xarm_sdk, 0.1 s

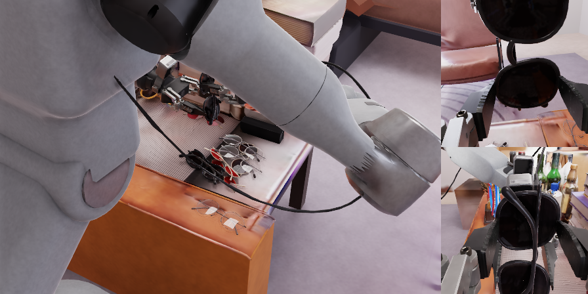R 395 6 280, -1 99 -13, 100 1 1, 54. L 394 6 210, 2 -99 -11, -100 -2 1, 55. Camera -392 -536 864, 65 43 -63, 55 -83 1
right.set_servo_cartesian([395.1, 6.2, 280.4, 175.7, -82.3, 94.8])
right.set_gripper_position(461)
left.set_servo_cartesian([393.8, 6.0, 209.8, 175.0, -83.4, -84.1])
left.set_gripper_position(468)

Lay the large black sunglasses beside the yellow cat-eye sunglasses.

right.set_servo_cartesian([395.4, 6.4, 280.4, 175.3, -82.4, 95.2])
right.set_gripper_position(613)
left.set_servo_cartesian([393.2, 4.8, 209.4, 175.2, -83.4, -84.3])
left.set_gripper_position(326)
